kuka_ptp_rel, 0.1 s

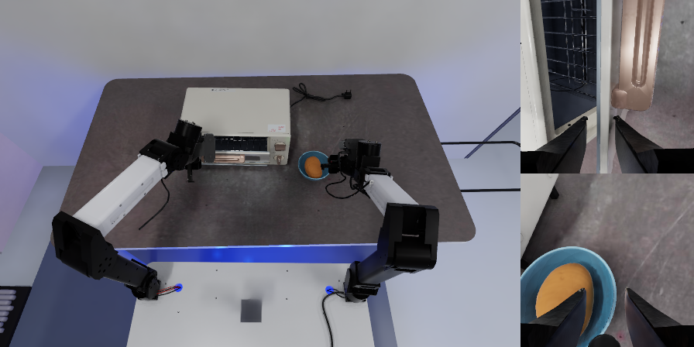R joints -4 86 48 -4 -21 -1, 403 -275 96, 68 29 -67, 19 -96 -23, 31. L joints -24 88 73 -39 -15 70, 382 180 182, 62 0 -78, -78 0 -62, 23. Camera -128 -34 917, 50 1 -86, 1 -100 -1

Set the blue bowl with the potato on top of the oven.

R: GRIP(30.2)
L: PTP_REL {A1 0.03, A2 -0.08, A3 2.03, A4 -1.83, A5 -0.04, A6 -0.03}
L: GRIP(22.0)
